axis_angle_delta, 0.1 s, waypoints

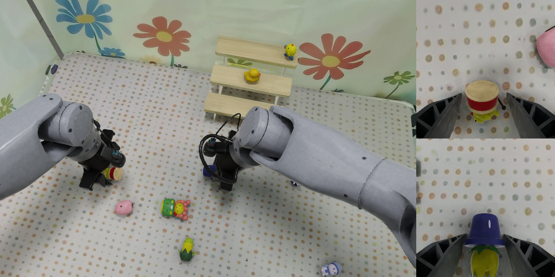R 406 35 24, 0 40 -92, 100 -1 -1, 38. L 358 280 19, 1 -15 -99, -100 6 -2, 48. Camera 112 -3 819, 43 8 -90, 18 -98 0

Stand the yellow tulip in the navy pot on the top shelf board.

right position: 0.0 -0.2 1.4; rotation: -0.76 -0.17 -0.63 0.2; gripper: 2.0
left position: 0.0 0.4 2.5; rotation: 0.04 0.98 0.19 1.1; gripper: 5.0
